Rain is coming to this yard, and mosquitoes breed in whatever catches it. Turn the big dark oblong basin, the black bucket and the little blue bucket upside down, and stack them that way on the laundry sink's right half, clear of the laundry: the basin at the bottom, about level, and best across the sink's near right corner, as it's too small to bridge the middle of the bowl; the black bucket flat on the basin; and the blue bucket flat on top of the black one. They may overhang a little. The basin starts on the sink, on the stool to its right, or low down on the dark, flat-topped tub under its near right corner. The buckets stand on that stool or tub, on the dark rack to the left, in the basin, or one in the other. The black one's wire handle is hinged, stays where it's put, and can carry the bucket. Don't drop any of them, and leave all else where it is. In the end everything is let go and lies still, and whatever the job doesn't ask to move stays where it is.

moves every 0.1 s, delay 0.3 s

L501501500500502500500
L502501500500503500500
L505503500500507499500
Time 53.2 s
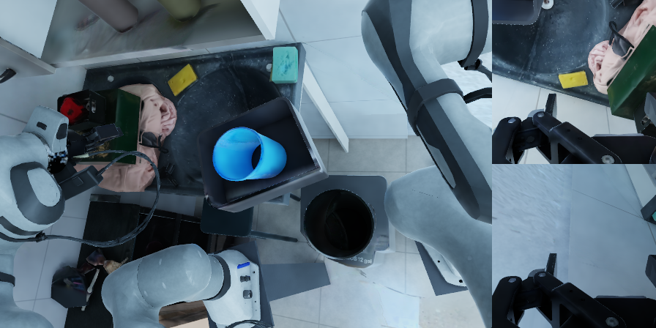C560 R517640366488587547403499477088e535599216 L339644326490589545403502475087e386598184

L507504500500511499500
L510506501500515498494
L512506501501517498494
L513507501501518498492
L513507501501519498500
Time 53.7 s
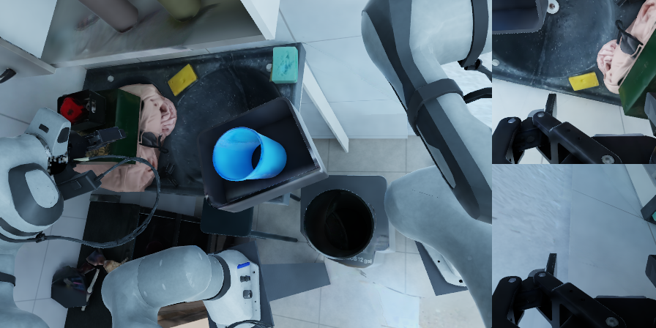C560 R517640366488587547403499477088e535599216 L342646327497589545400502491086e381599183

L514508501501519498494
L514507501502519498500
L513508500502519498493
L513508499502519498500
L514508499502519498494
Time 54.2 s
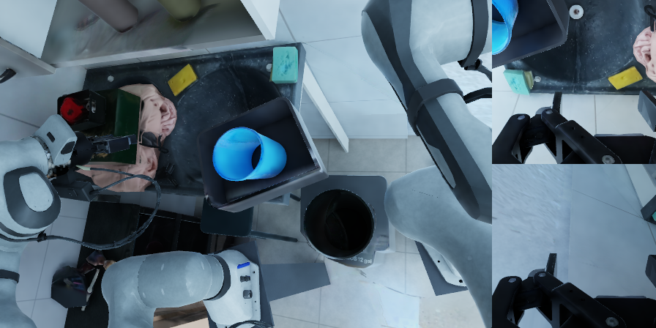C560 R517640366488587547403499477088e535599216 L349650327516588545404504526074e369600182

L514508499503518498500
L514508498503518498494
L514508497503519498500
L514508496503519498493
L513508496503519498500
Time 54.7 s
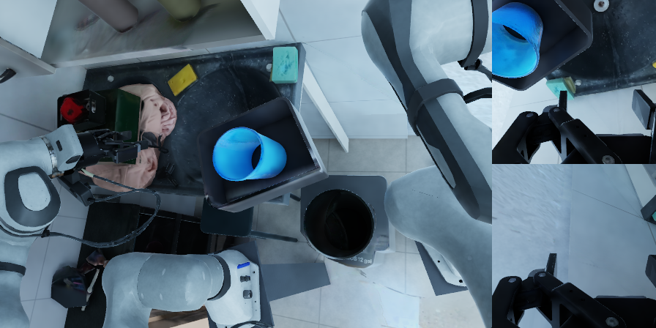C560 R517640366488587547403499477088e535599216 L356655326533585540419505558066e357602182

L513508495503519498493
L514508496503518498500
L514508496503518498494
L514508495504519498500
L512508494504519498493
